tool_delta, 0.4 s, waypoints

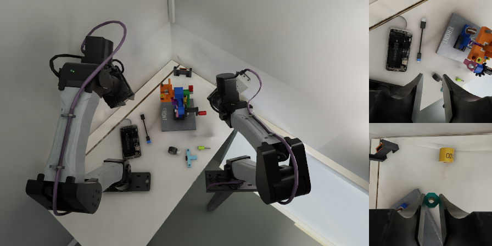R 130 737 511, 4 61 79, 76 49 -42, 20. L -180 594 400, 4 86 51, 87 -28 41, 28. Camera 837, 1 88 47, 100 -1 0

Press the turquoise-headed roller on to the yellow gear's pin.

R494506481481485538486 L500500500500500500501
